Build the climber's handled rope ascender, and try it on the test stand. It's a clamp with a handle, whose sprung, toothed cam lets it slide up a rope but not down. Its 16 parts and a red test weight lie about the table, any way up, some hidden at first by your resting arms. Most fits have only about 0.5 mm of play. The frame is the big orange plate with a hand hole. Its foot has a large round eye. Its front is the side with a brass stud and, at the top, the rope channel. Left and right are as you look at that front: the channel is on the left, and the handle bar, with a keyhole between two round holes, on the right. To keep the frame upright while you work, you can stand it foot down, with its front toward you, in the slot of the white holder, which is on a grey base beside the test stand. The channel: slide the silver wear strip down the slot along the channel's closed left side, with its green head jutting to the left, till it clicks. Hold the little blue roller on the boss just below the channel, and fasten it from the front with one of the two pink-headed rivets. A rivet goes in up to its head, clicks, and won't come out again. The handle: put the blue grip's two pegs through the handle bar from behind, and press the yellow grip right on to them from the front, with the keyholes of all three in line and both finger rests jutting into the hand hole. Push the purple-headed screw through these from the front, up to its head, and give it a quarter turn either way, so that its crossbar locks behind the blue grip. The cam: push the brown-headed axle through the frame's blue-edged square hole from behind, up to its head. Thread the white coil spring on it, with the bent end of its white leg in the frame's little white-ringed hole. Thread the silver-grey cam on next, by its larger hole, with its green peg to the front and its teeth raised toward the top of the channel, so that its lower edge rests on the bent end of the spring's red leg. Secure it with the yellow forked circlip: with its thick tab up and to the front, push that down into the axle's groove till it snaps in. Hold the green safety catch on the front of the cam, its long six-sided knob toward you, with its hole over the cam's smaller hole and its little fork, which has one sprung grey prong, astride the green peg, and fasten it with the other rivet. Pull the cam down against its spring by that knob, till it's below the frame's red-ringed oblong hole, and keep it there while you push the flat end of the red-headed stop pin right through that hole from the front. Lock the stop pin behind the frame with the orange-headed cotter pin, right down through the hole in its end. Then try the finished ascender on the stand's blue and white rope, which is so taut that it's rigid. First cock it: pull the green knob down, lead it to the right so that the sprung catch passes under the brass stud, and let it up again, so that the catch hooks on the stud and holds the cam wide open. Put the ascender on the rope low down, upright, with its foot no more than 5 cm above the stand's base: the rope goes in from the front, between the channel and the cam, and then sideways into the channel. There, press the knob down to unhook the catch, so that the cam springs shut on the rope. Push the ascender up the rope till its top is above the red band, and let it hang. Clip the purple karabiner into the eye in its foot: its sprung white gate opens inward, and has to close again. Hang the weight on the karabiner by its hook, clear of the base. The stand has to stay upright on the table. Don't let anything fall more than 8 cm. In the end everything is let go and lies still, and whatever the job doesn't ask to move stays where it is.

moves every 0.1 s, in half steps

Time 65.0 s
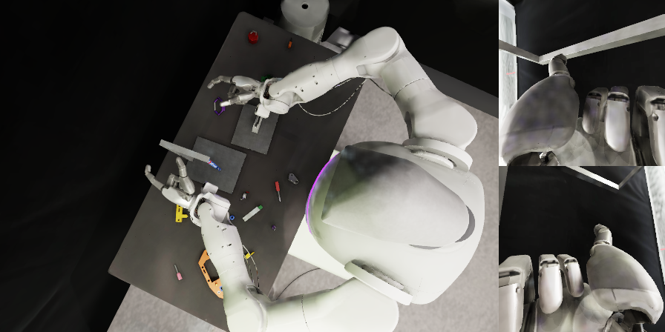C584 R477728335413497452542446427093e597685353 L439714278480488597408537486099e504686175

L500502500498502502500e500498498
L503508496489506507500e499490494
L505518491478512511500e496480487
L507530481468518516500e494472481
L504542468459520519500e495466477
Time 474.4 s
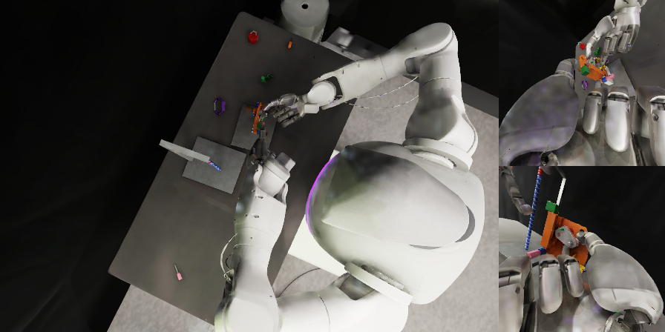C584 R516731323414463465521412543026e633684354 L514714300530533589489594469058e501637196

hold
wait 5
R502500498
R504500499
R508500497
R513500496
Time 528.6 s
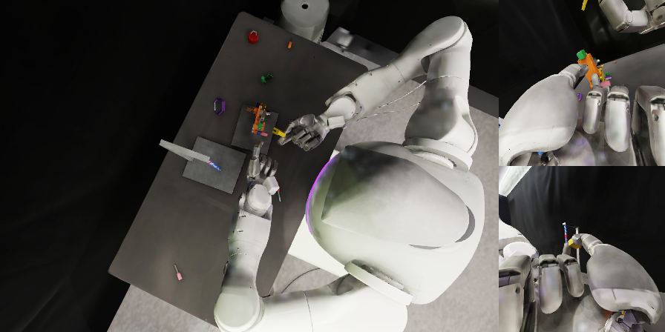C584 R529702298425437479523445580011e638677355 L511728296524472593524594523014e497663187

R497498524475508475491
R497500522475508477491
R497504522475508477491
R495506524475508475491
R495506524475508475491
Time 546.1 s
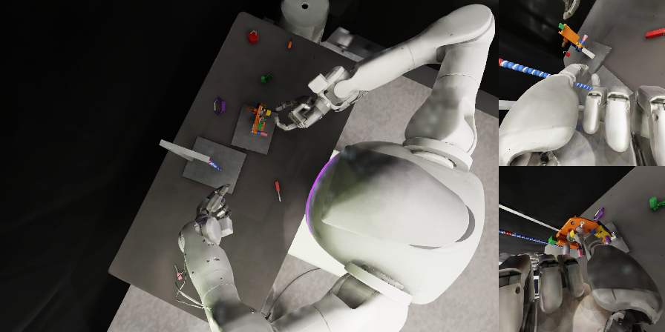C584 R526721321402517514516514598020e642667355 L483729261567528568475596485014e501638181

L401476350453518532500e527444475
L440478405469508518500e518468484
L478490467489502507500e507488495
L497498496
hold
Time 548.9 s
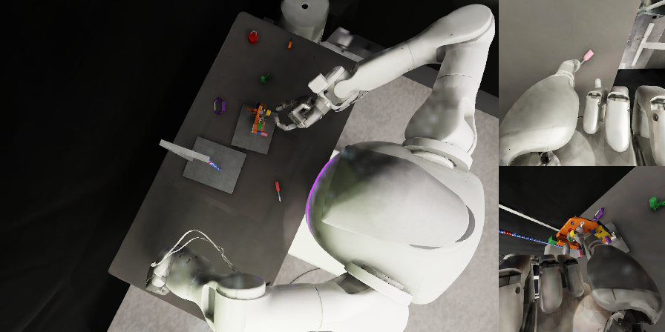C584 R526721321402517514516514598020e642667355 L431754183520587455408500460048e498647198

L503506496e502506531
L500506500
L502508498
L503508496
L503508496
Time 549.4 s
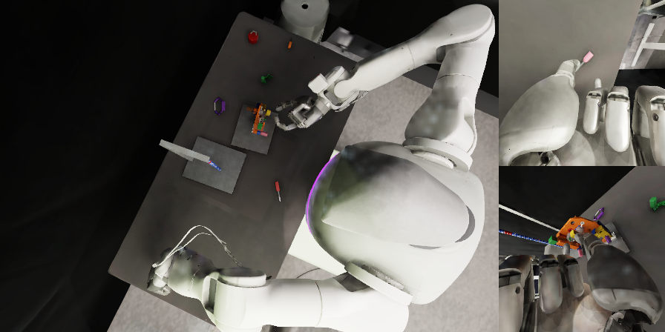C584 R526721321402517514516514598020e642667355 L431756182520587454408500460048e498648202

L501506496e501508522
L501506496e503508527
L500506500
L502506498
L502504498
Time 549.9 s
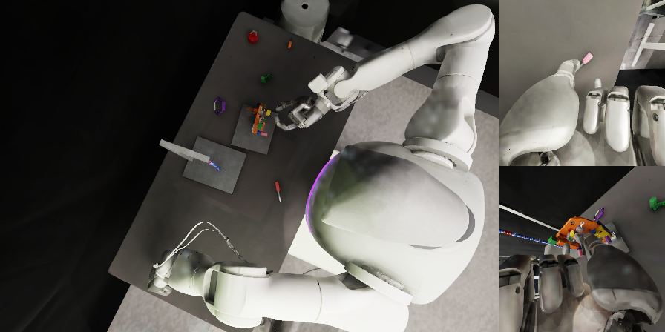C584 R526721321402517514516514598020e642667355 L431757181520587454408500460048e498650204

hold
hold
hold
L502508500500500500477
L504516499500500500477
L504518499498500500491
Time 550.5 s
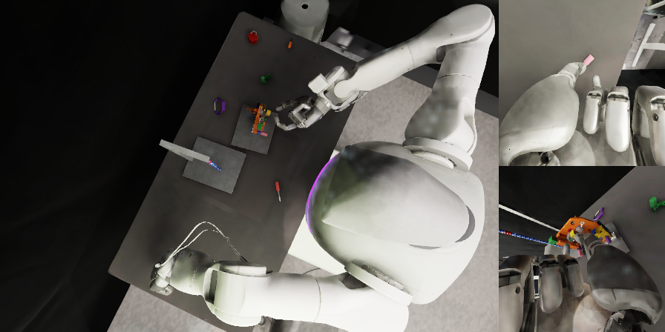C584 R526721321402517514516514598020e642667355 L432759181520587454408500460025e498651205

L504514499
L504514499
L504512499e502512518
L502510498e503512521
L500510500
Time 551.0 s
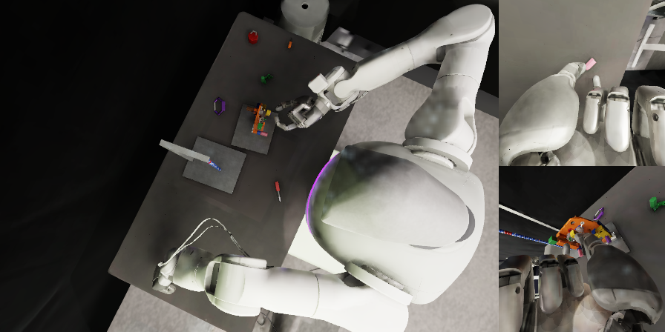C584 R526721321402517514516514598020e642667355 L433763180520586454408500460025e498654207

L502508498
L502508498
L502508498
L502508498
L500506498
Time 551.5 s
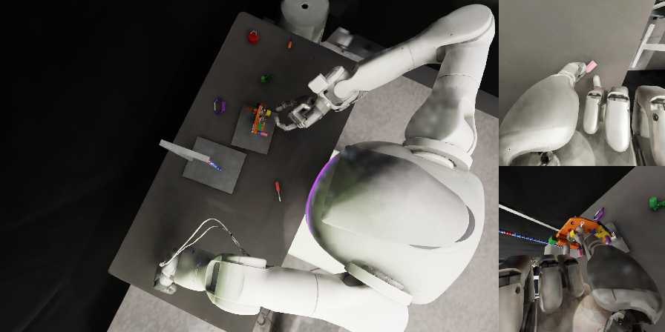C584 R526721321402517514516514598020e642667355 L433765180520586454408500460025e498656207

Le502506514
L500504500e504508517
L500506502
L502508498
L500508498
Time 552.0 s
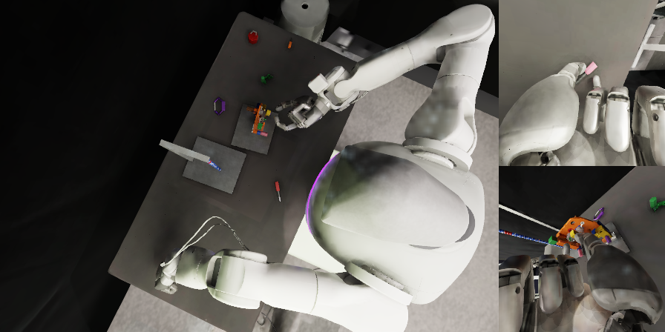C584 R526721321402517514516514598020e642667355 L434766179520586454408500460025e499658209

L500506498
L502506498
L502506500
L500504500
hold
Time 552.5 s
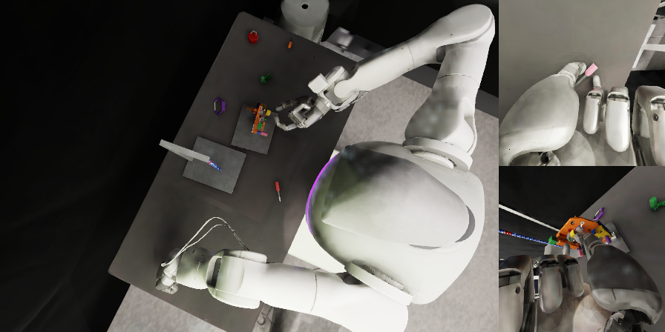C584 R526721321402517514516514598020e642667355 L434767179520586454408500460025e498659209

hold
hold
L502502502498502502500
L506502503496502503500
L504502503
L500502502
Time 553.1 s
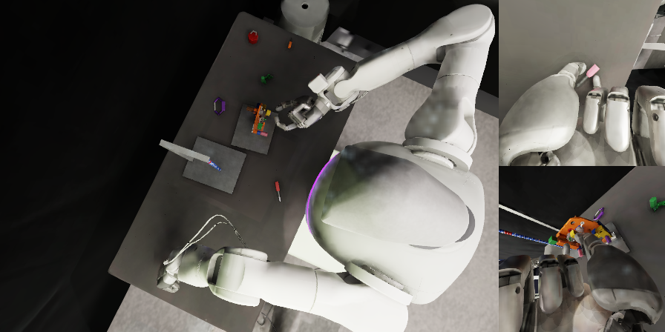C584 R526721321402517514516514598020e642667355 L434768179518586452408498461025e499659210

L500504500
hold
L500502500
L500504500e504508515
Le504506515
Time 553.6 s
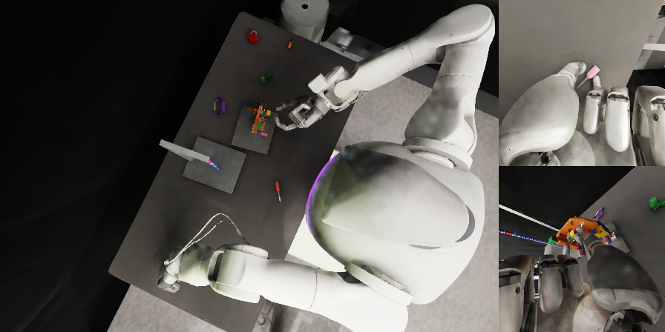C584 R526721321402517514516514598020e642667355 L435769179519586452408498461025e499661211

hold
hold
hold
L500498500500500502474
L500498500500500502474
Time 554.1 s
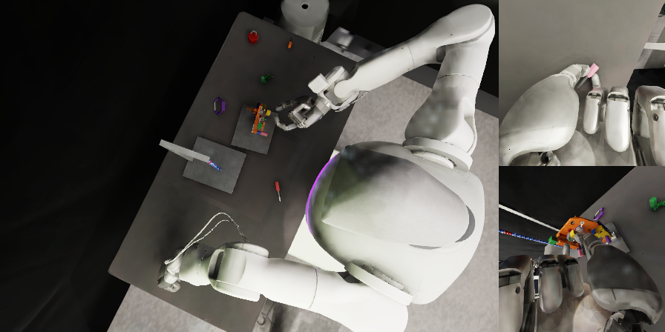C584 R526721321402517514516514598020e642667355 L435769179518586452408497461010e499661212

L498498500500500500491
L498498500500500500491
L500500498500500500491
L500502498
hold
L500502500
hold
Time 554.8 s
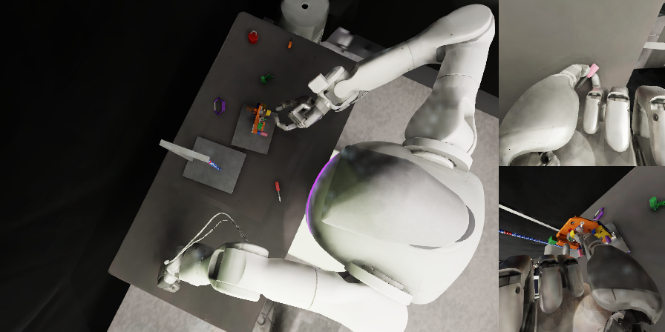C584 R526721321402517514516514598020e642667355 L434769179518586452408497461010e499660212

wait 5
L500478500
L500456500
L498446502
L500446502
L498468502
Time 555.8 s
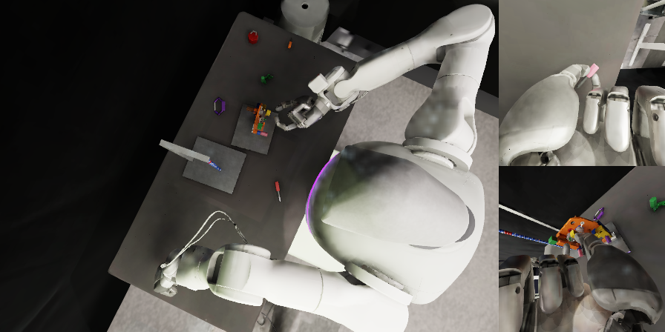C584 R526721321402517514516514598020e643667355 L435758179518586452408497461010e500651213

L498492500
hold
hold
R520474519500500500525
R539450537500500500525
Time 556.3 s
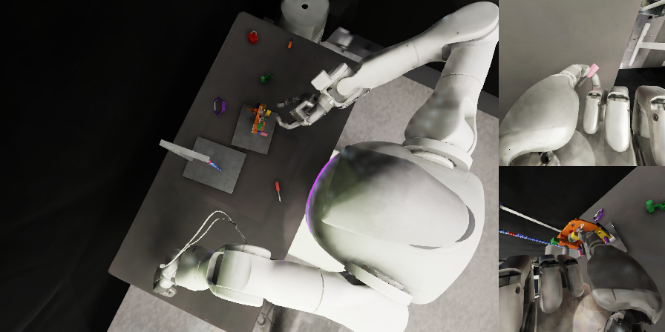C584 R527718322402517513516514598032e644664355 L434758179518586452408497461010e500651213

R544444546500500500512
R545442544
R525468525
R507492507
R500500500
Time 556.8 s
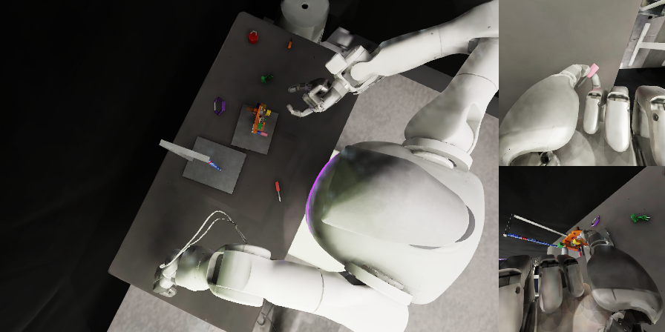C584 R536708330402517513516514598044e652650350 L434758179518586452408497461010e500651213

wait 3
R500500498502500500500e500500500
R500502500504498501500e500500500
R499504504510496501500e500502500
R499504506514494502500e500504500
R499506508516494504500e500506500
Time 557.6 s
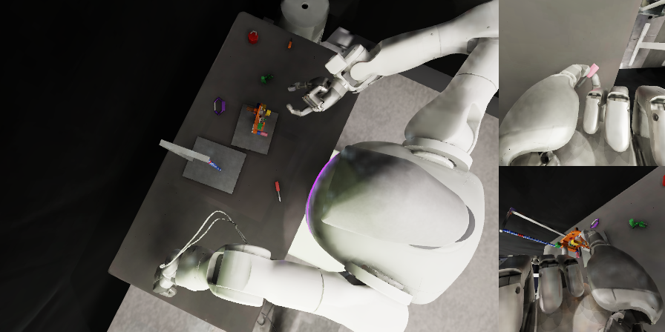C584 R536709331402515511512506599044e652651350 L434758179518586452408497461010e500651213

R501510508520492505500e500508500
R501510510524490505500e500508500
R498512512527490506500e500508502
R498514514530488504500e498510502
R498516516534486504500e498510502
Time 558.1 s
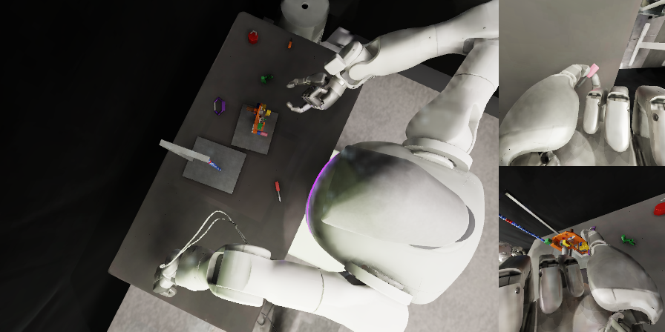C584 R536713334400509504502481598044e652653351 L434758179518586452408497461010e500651213

R500518518536486505500e498512502
R499520520538486505500e498512502
R499520522540484505500e496512503
R499522522540482505500e496512503
R499524524542482504500e494512503
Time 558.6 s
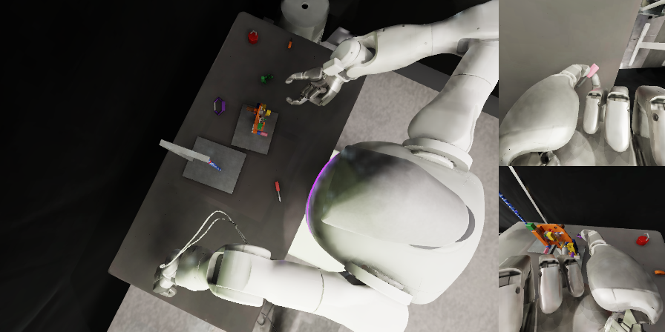C584 R536720339401505490489446583044e651657352 L434758179518586452408497461010e500651213

R499524526544482504500e494512503
R498524530544482504500e493512505
R498524532544480502500e491512505
R498524532546480500500e491512505
R498524534546480500500e491510505
